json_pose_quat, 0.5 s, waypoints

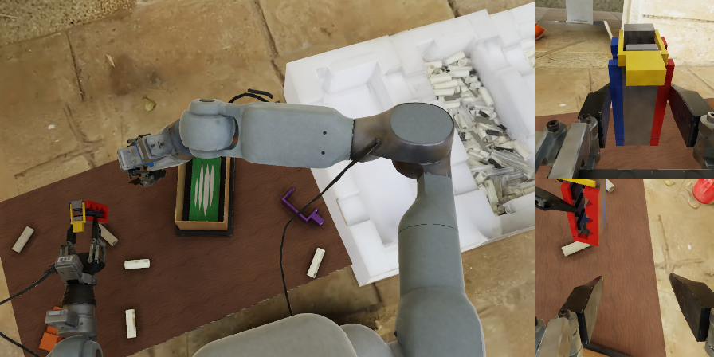R 522 178 405, 20 63 -75, 96 4 29, 56. L 459 304 342, 97 -21 -12, -20 -97 11, 44. Camera 98 -5 1447, 29 -9 -95, -29 -96 0
{"right": {"position": [0.522, 0.178, 0.405], "rotation": [0.138, -0.612, -0.708, -0.323], "gripper": 0.056}, "left": {"position": [0.459, 0.304, 0.342], "rotation": [0.108, 0.748, -0.037, 0.654], "gripper": 0.044}}

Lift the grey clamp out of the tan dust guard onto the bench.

{"right": {"position": [0.521, 0.168, 0.409], "rotation": [0.133, -0.612, -0.711, -0.320], "gripper": 0.057}, "left": {"position": [0.448, 0.331, 0.330], "rotation": [-0.077, 0.761, -0.268, 0.586], "gripper": 0.000}}
